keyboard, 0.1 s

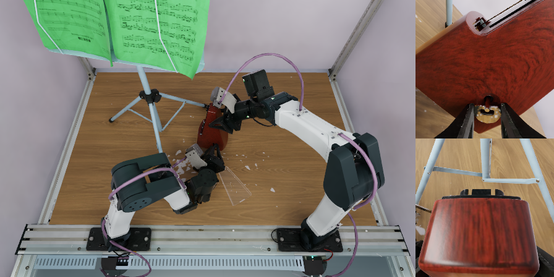R 22 655 461, -80 58 17, 22 1 98, 60. L 21 764 403, 23 12 97, 62 -78 -5, 22. Camera 847, 0 86 50, 100 0 0

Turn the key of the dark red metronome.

R> x10 L> i2 e1 j9 x6
